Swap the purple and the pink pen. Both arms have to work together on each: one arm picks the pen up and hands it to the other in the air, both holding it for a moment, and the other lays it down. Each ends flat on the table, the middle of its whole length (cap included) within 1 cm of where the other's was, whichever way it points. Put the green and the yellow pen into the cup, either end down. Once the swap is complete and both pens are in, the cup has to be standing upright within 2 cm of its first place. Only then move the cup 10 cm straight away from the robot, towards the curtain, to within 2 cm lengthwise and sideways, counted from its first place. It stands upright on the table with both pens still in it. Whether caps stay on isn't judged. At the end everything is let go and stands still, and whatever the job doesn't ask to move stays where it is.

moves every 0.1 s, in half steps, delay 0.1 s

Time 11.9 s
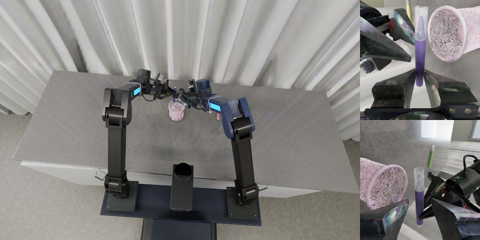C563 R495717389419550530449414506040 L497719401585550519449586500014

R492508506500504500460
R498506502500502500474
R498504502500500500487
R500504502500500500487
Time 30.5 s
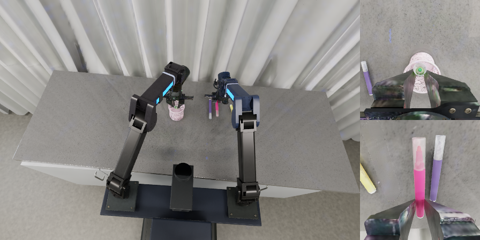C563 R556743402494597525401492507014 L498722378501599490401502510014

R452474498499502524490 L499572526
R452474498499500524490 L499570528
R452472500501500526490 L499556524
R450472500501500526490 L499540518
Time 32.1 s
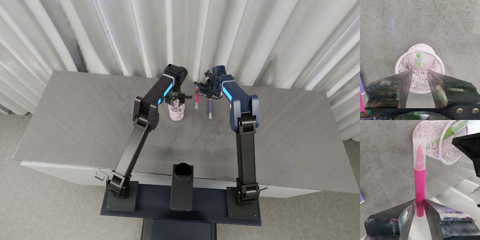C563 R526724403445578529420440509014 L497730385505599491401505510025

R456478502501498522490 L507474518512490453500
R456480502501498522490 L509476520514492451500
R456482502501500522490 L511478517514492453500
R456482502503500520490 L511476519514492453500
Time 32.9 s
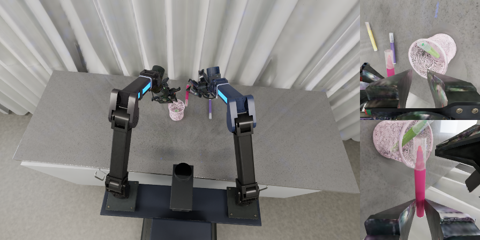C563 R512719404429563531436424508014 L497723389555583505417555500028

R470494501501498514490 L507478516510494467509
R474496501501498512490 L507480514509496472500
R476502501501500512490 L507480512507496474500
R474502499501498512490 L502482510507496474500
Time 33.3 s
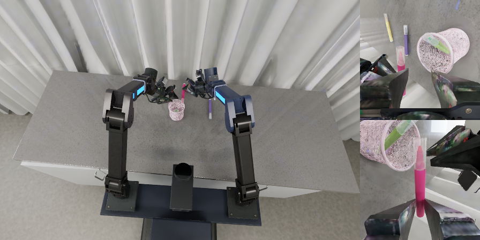C563 R507717405424557532442419507014 L497721391570571512429570499040

R476502499500498510490 L502482510507496478500
R486502499500498506490 L504484508505498484500
R486502499500498506490 L502482510507498480500
R482504499500498508490 L500480510509496474500
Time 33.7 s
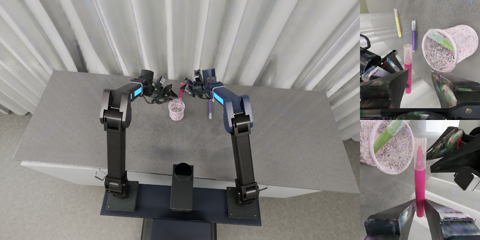C563 R504717405422553533446416507014 L497719392577562515437578499040

R478504497500498510490 L499478512508496468500
R484504497500498506490 L502480510507498478500
R492502498 L504484506505500488500
R496502498 L506492500
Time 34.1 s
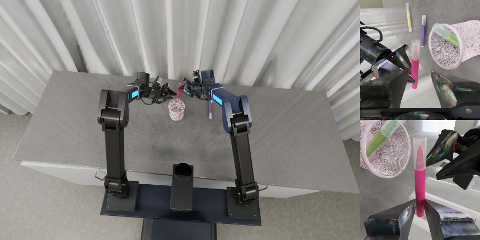C563 R502717405420551533449414507014 L496717394584551520448585500040

R496502498 L504494500
R496502498 L504492500
R496502498 L504492500
R496502498 L504494500
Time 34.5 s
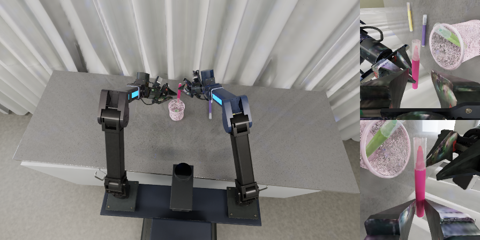C563 R501717405420550533449414507014 L497717394584550520449586500040

L502496500
hold
hold
hold
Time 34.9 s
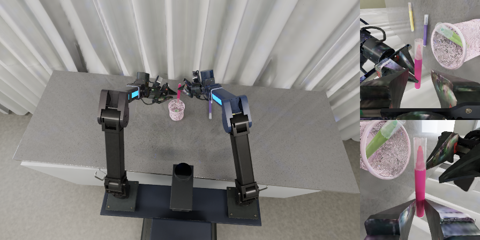C563 R501718405420550532449414507014 L497716394585549520449586501040

L516506507500504500500
L531510517502506500500
L535518514
L530522507
L516516505498500500461
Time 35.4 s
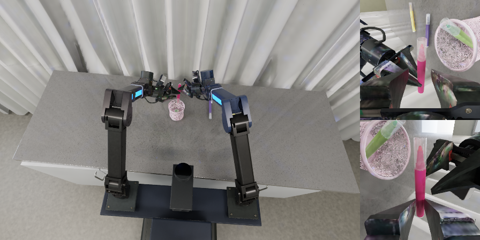C563 R501718405420550532449414507014 L502717396585549518450587503040

L508510506500498502461
L502508506500498502475
L502504504500500500487
L502504502500500500488
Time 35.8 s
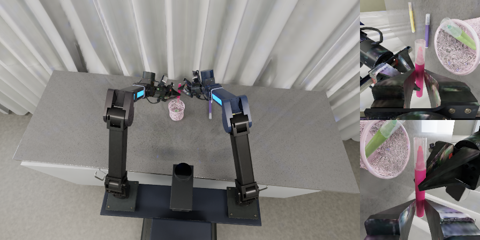C563 R501717405420550533449414506014 L503719397585549518450586503014

L502504502500500500488
L502504502
L502504502
R500500498498498502527
R500500498498498502527
R500500498500500500522
hold
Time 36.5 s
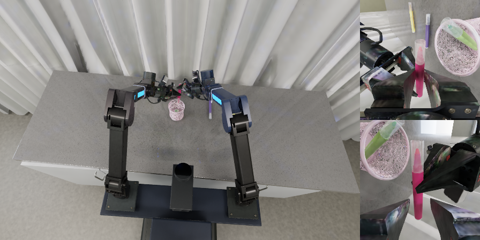C563 R501717404419549531450414506037 L504719397585549518450587503014

R524494497 L480504501500500504490
R542482492 L464506502500500506490
R564486491500498490500 L448516499501498516490
R576498490499494480500 L442522497501498524490
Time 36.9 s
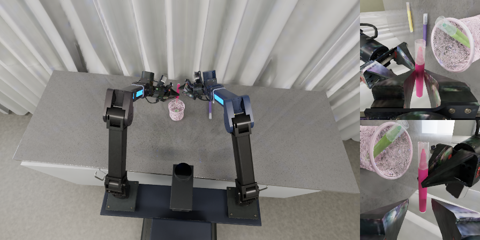C563 R505717403420551532449414507040 L500720397584551518448585503014

R577514486497490472500 L444522495501500530490
R575522486497490470500 L442520495503502530490
R574526488499490470500 L442522493503502530490
R576536488497492470500 L440524493503502530490
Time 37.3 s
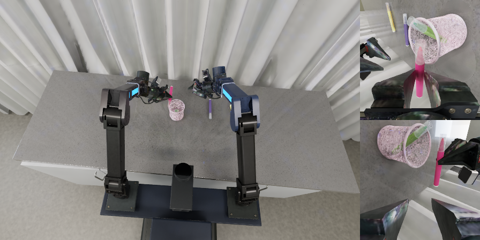C563 R518717402427562528437423506040 L490725396574565519434575503014

R578536488494492468500 L442522493503502530490
R578534490494492468500 L442520495503500528490
R578532488495490470500 L442520493503500528490
R575534486495490470500 L440524493503500530490
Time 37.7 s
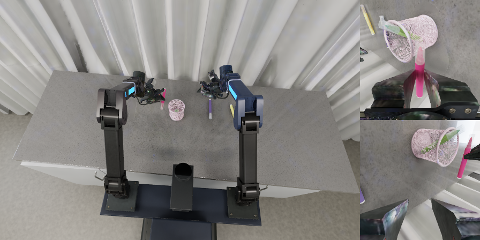C563 R532723401438575523423436504040 L480730396561576520422562504014

R575534486495490470500 L439526491503502530490
R576532488495490470500 L439524491501502530490
R578532488495492470500 L441522491501500530490
R577532486495492470500 L441522491501500530490
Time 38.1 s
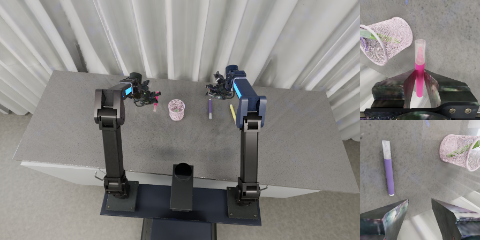C563 R545728400451585518413450501040 L469735395546586521412546505014

R577530486495492470500 L441522491501500528490
R576530488495490472500 L440522493503500528490
R578530488495490472500 L440522493503500530490
R577530486495492470500 L440522495503500530490
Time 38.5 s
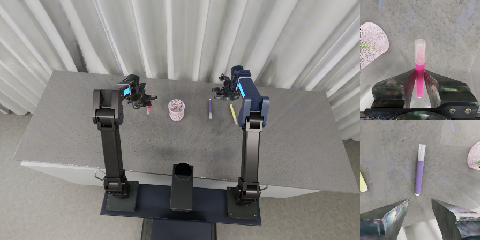C563 R558733399466593514406466497040 L459740393530593522405530505014

R577530486495492470500 L440522495503500530490
R574528490495492472500 L442524495501500528490
R550520492495494482500 L462516496501500518490
R542518490495496484500 L468518496501500516490
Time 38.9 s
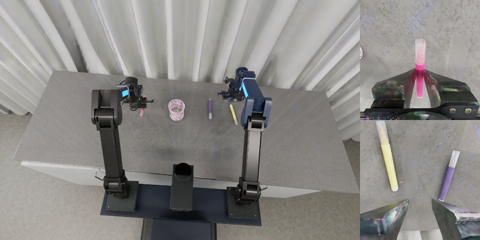C563 R571738398482598511402482493040 L449743393514596524401513506014

R538520490495494484500 L472520493499500516490
R540522492495496484500 L470522493499500516490
R536518492495498486500 L474518493499500514490
R526516495498498490500 L482516493500500508490
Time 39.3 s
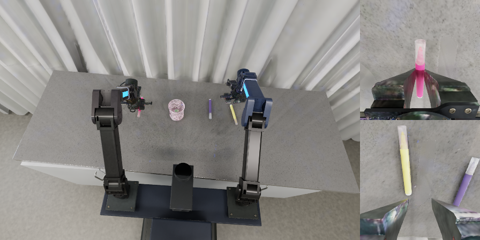C563 R577741397490599509401491490040 L444746393505597524400504506014

R518516495498498492500 L488516495
R514518495498498492500 L492516494
R514520493496498492500 L492514494498500502490
R512520493496498492500 L492514494
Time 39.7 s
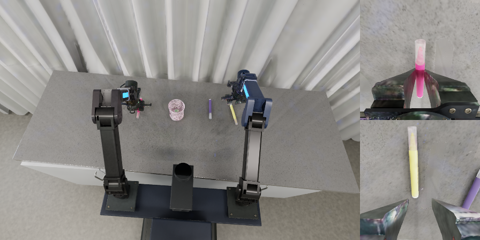C563 R580744397495600508401496489040 L443749392503597525400501506014

R510518494498498492500 L492514494498500504490
R508512496498498494500 L492510494
R506508498 L494506494
R504502498 L496504494
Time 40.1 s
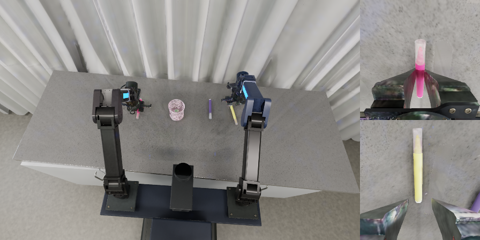C563 R581746396499600508401500488040 L442751392501597525400500506014

R502504494 L496504494
R502504494 L496502494
R502504494 L496502494
R502502492 L498502494
R502502496 L498502496
R502502496
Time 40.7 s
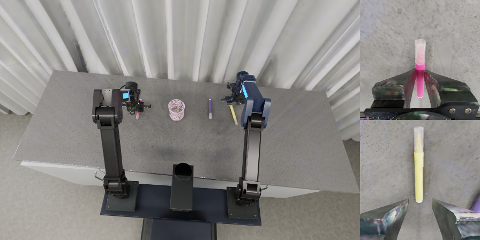C563 R581746396499600507401500487040 L442751392501597525400500506014

hold
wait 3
R502518502 L500508500502500500490
R504540504 L500516502506500500490
R504546504 L500520504
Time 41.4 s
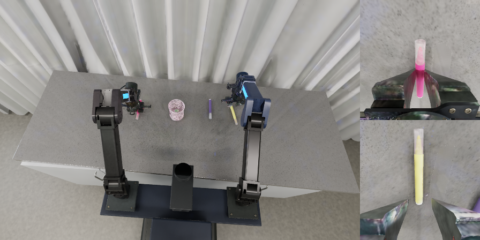C563 R582748396499600506401500487040 L442752391501597525400500506014

R502538502 L500518508
R502518506504500500460 L500508508
R500510506504500500460 L500502506
R502508504502500500474 L500500506
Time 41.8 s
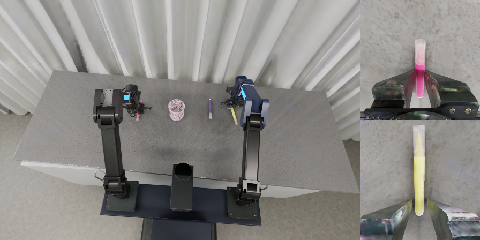C563 R581754396498600506401499487020 L442755391501597526400500506014

R504506502500500498487 L500498504
R498480500502500498487 L502500504502500500514
R494456500502500500487 L502500504502500500514
R474438501512496505490 L502500502502500500511
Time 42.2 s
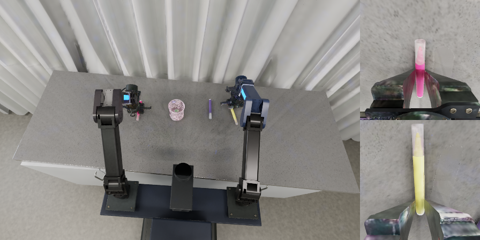C563 R582753395499600506401500487014 L441755392501596527400499506020

R452430502525494511490
R444440507529492513490
R441446513531492515490 L502496498
R438450511531492515490 L500492500
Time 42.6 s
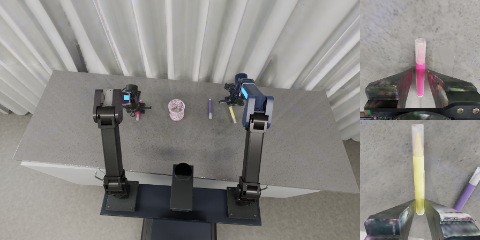C563 R575742394494598517401497483014 L441755392501596527400499506026

R438452509529494515490 L500488500
R434450511531494515490 L502482500
R432448509533494514490 L502474502
R436450511531494515490 L502474502
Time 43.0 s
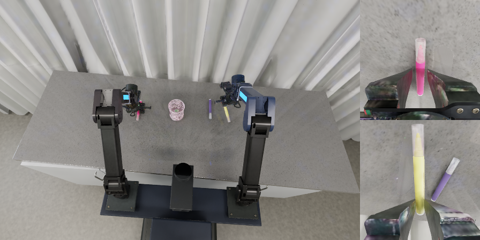C563 R564735393486594532403492478014 L441753392501596527400499506026

R437446513531494515490 L502470504
R434446509533494516490 L504466508
R436448507531492515490 L506466508
R434444509531492517490 L506464510498500500500
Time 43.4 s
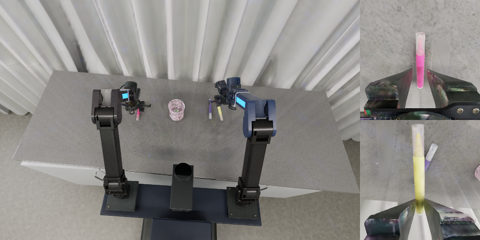C563 R553727393477585546404489473014 L442749393501596527400499506026

R434442507533492516490 L507464512
R436444507531494515490 L507466512
R434442507531494515490 L509466512
R432440507533492516490 L509466512
